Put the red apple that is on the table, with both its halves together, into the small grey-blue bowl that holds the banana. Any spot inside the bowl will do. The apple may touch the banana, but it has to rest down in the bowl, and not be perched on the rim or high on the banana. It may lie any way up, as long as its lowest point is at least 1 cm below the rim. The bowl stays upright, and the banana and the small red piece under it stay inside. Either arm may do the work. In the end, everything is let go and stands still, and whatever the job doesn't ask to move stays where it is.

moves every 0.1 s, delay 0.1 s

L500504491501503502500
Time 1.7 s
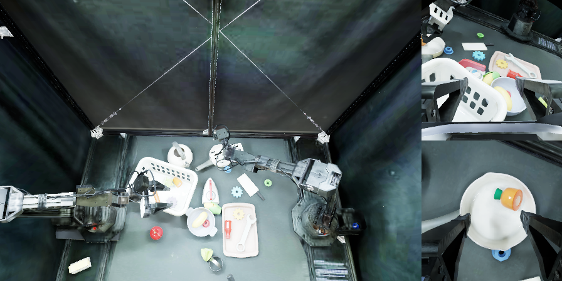C564 R514772370478587544591502541061 L463737310592538512476528593060

L501507482502507504500
L500513465504513507500
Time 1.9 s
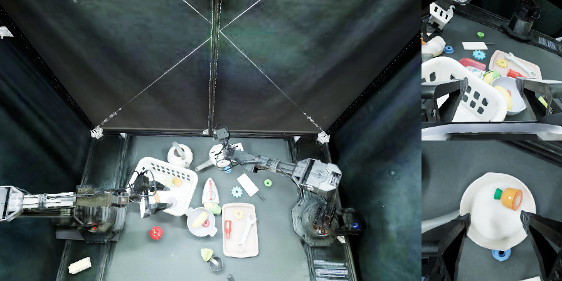C564 R514772370478587544591502541061 L463738309592539511477528593060

L499519454505518509500
L494525444508522512500
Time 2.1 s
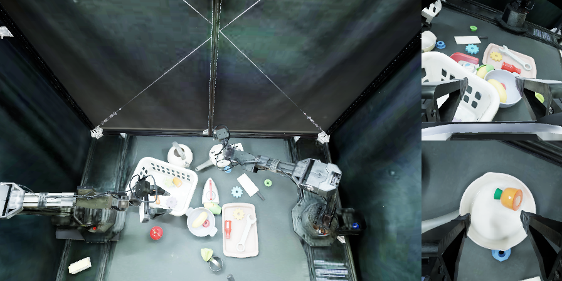C564 R514772370479587544591502541061 L463740302591542505483526595060

L489529441510524514500
L481533445513525516500
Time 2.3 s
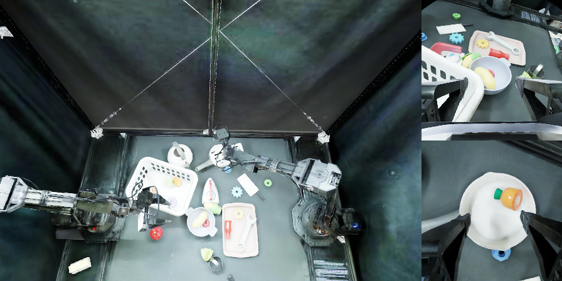C564 R514772370479587544591502541061 L461745293587549495494520598060

L477534451514524517500
L476534468514518517500
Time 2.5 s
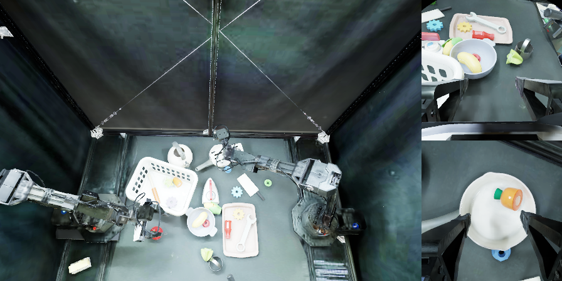C564 R514772370479587544591502541061 L457751283581558487508512599060

L477532481514514516500
L482525494513509514500
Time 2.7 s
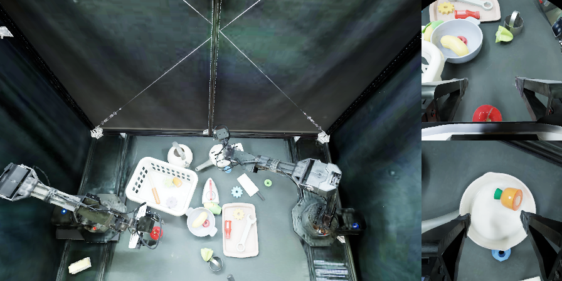C564 R514772370479587544591502541061 L452757278572567484517505598060

L484522501512506512500
L490514503509504509500
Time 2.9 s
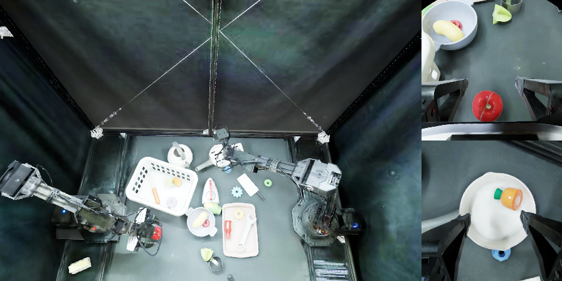C564 R514772370479587544591502541061 L449762278565575487522499598060

L493510503507504506500
L498504501504502503500
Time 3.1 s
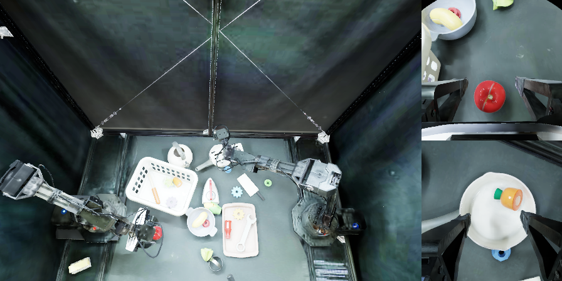C564 R514772370479587544591502541061 L446765279560579489524495597060

hold
L502498497
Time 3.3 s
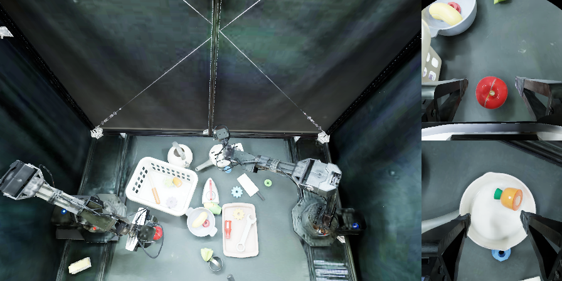C564 R514772370479587544591502541061 L445766280559580491525493597060

L502497497
L503497497
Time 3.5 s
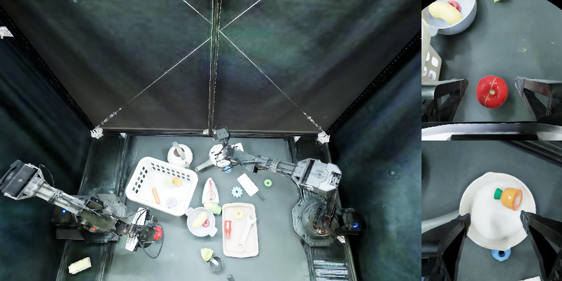C564 R514772370479587544591502541061 L445767280558581491525493597060

L503497497
L503497497
L503497497
L503497497
L503497497
L503497497
L503497497
L503497497
L503507498502501504500
L503517499504501509500
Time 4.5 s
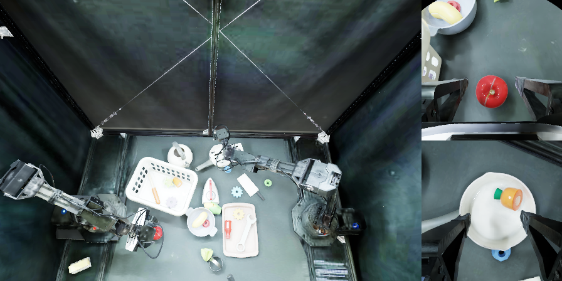C564 R514772370479587544591502541061 L445767280558581491525493597060

L502522500506501511500
L502520501506500510500
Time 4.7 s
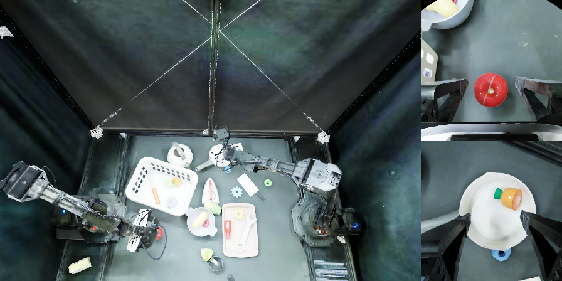C564 R515772370479587544591502541061 L445771280552585493526492596060

L502517501505500508500
L502509500503500505500
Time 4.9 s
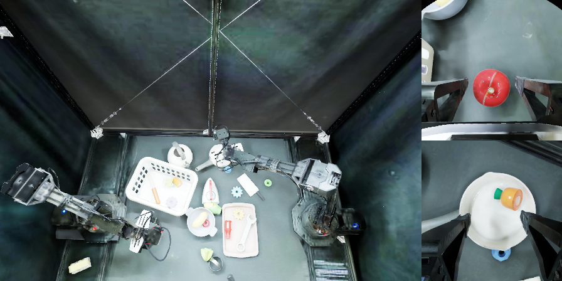C564 R515772370479587544591502541061 L445775280546589497526490596060

L502507499502500504500
L502506499502500503500
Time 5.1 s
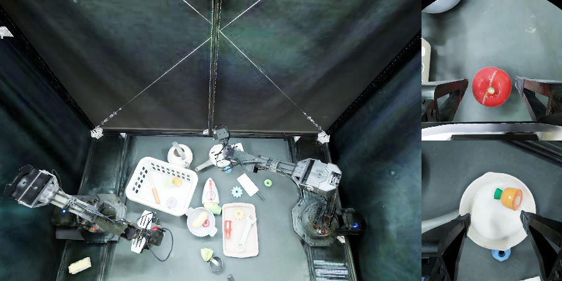C564 R515772370479587544591502541061 L444777281543590499526489596060

L502507499502500503500
L503506499502500503500
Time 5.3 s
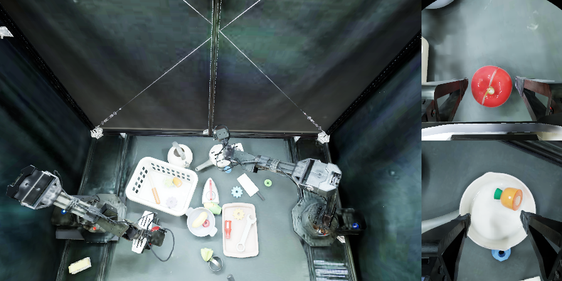C564 R515772370479587544591502541061 L444779281541591500526489596060

L502504498
L503503499501501502500
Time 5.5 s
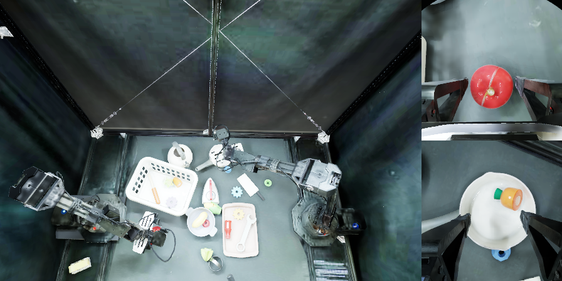C564 R515772370479587544591502541061 L444780281538592501526488596060

L502504499501501502500
L502503499
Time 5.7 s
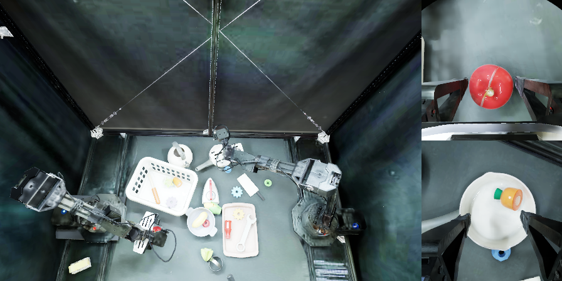C564 R515772370479587544591502541061 L443781281537593502526488596060

L503500499
L504498498
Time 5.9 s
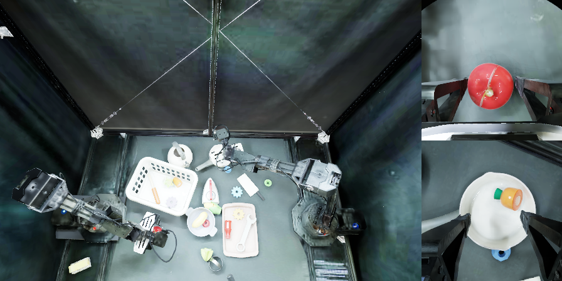C564 R515772370479587544591502541061 L443782281535594502527488596060

L504497498
L505497498
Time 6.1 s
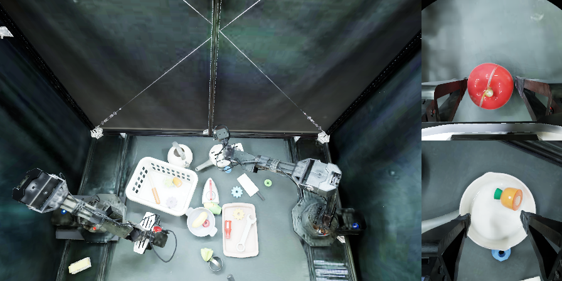C564 R515772370479587544591502541061 L443782281535594502527488596060

L504497498
L504497498
L504497498
L504497499
L504497498
L504497498
L504497498
L504497498
L503497499
L502498499
L502498499
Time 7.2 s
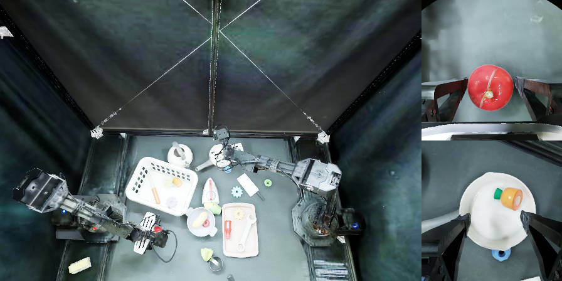C564 R515772370479587544591502541061 L444782281536593502527488596060

L502498499
L502499499
L502499499
hold
L502498499
L502498499
L502499499
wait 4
L501499499500500500492
L500500499500500500492
L501499500500500500484
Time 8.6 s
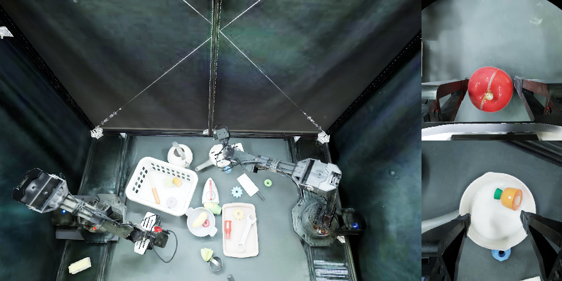C564 R515772370479587544591502541061 L444782281536593502527488596055

L500500500501500500484
L500500500500500500484
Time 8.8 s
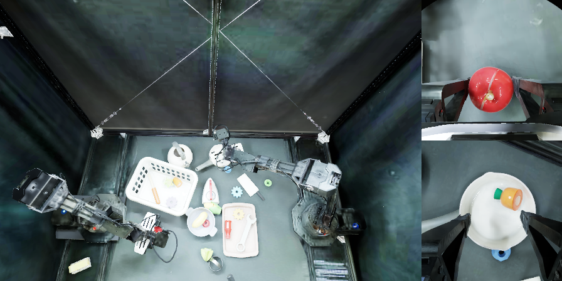C564 R515772370479587544591502541061 L444782281536593502527488596050

L500500500500500500484
L499500500500500501492
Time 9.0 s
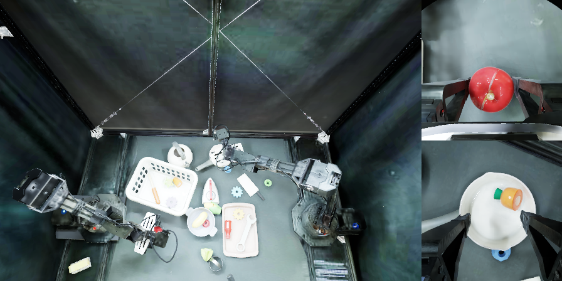C564 R515772370479587544591502541061 L444782281536593502527487596049

L499500499500501501492
L501490500500500500492
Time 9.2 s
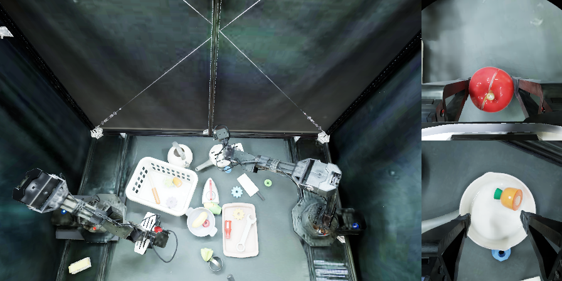C564 R515772370479587544591502541061 L444782281536593502527487596049

L501480500
L504463500
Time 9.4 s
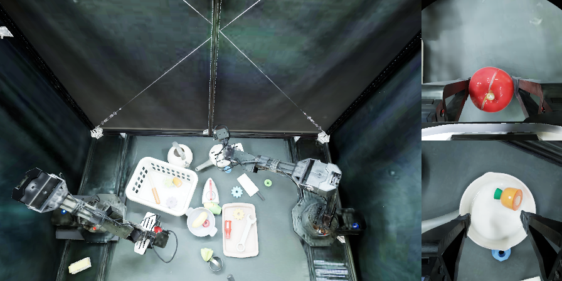C564 R515772370479587544591502541061 L444780281535593502527487595049

L505451500
L519446502500504502490
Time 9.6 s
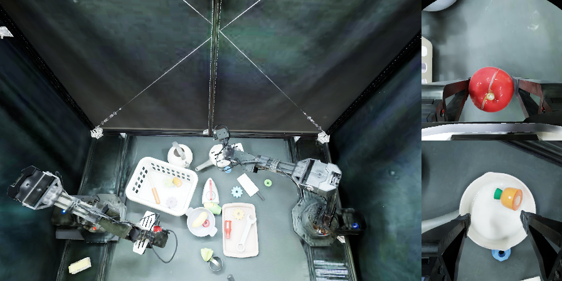C564 R515772370479587544591502541061 L445773281536593502527487595049

L532446505500509503490
L549461509499510504490
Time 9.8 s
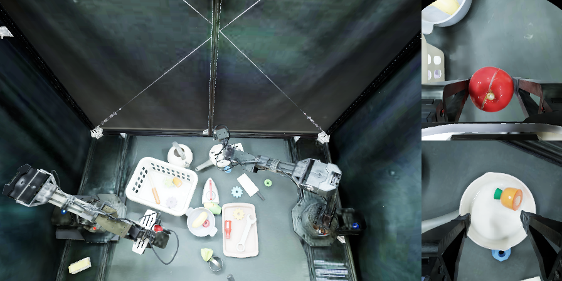C564 R515772370479587544591502541061 L448764281535594502532486594049

L560476510499509504490
L566491510499509505490
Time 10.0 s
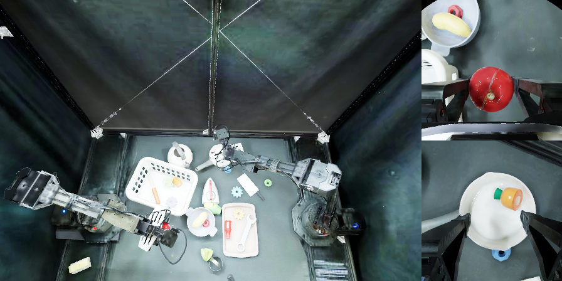C564 R515772370479587544591502541061 L457757283532595500540487591049

L568496509499510504490
L564501509499510504490
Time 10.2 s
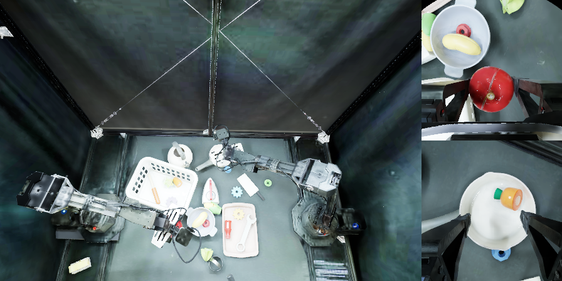C564 R515772370479587544591502541061 L469756285529596498546488588049

L559504509499509503490
L549506507499507502490
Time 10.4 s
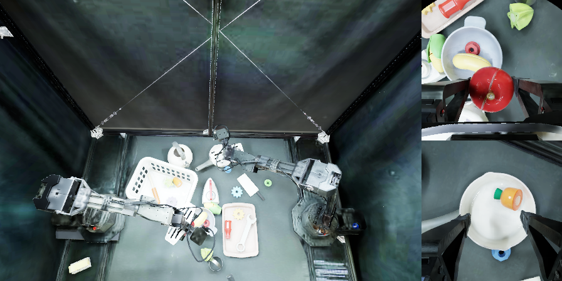C564 R515772370479587544591502541061 L480757287526597496552489584049

L541507506499506502490
L529505504499504500490
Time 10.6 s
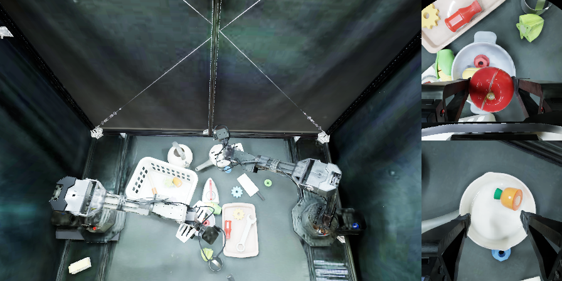C564 R515772370479587544591502541061 L489760288524597495557491582049

L521503503
L512498502
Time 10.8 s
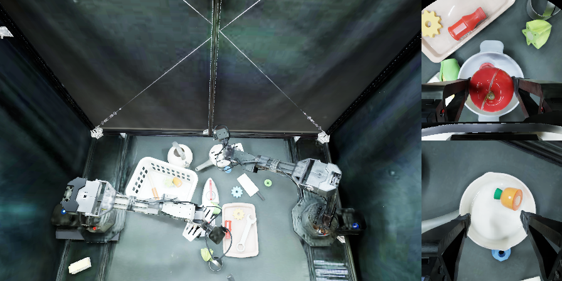C564 R515772370479587544591502541061 L493762289522597494559491581049

L507494501
L503493501
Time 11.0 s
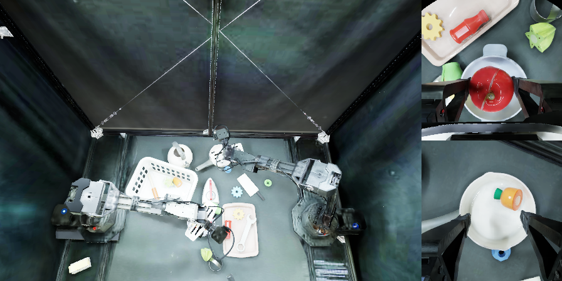C564 R515772370479587544591502541061 L495763289522597494559491580049

L503493501
L503492501
L503493501
L503493501
L503493501
L503492501
L502492501
L502493501
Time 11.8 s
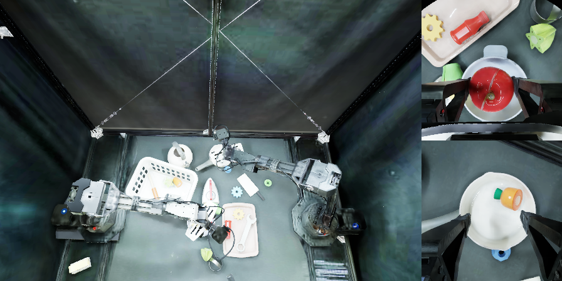C564 R515772370479587544591502541061 L495763289522597494559492580049

L502493500
L501494500
L502493500
L501493500
L502501500
L502510499
